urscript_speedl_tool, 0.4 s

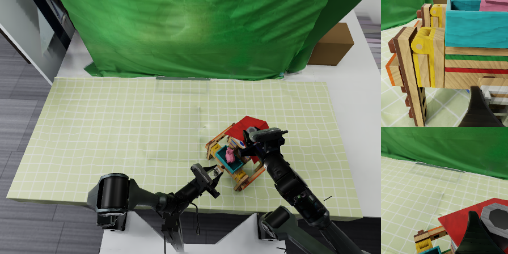R 196 670 322, -26 43 86, 96 0 29, 32. L 104 860 248, 75 26 61, 63 0 -78, 31. Camera 977, 0 89 46, 100 0 0

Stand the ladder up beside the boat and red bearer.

speedl(in_tool([0.000, 0.000, 0.000, 0.00, 0.00, 0.01]), a=5) # right
rq_move(255) # right
speedl(in_tool([-0.003, 0.001, 0.009, 0.00, 0.00, 0.02]), a=5) # left
rq_move(255) # left
